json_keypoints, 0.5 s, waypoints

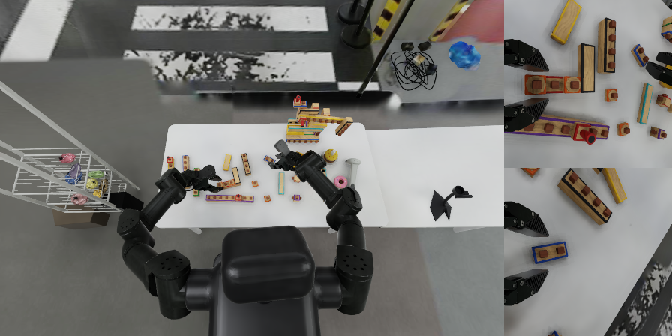R 601 -101 46, 42 41 -81, 70 -71 0, 52. L 465 192 52, 13 -58 -81, -98 -22 0, 42. Camera 47 22 1337, 37 0 -93, -2 -100 -1
{"right": {"points": [550.8, -150.7, 142.9, 575.7, -75.4, 45.9, 626.3, -126.5, 46.0]}, "left": {"points": [449.6, 261.7, 148.3, 434.4, 185.6, 51.6, 495.4, 199.1, 51.5]}}

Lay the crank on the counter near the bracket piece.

{"right": {"points": [561.7, -138.1, 119.8, 586.7, -62.9, 22.7, 637.3, -114.0, 22.8]}, "left": {"points": [449.4, 261.5, 148.2, 433.5, 185.3, 51.4, 495.9, 199.3, 51.4]}}
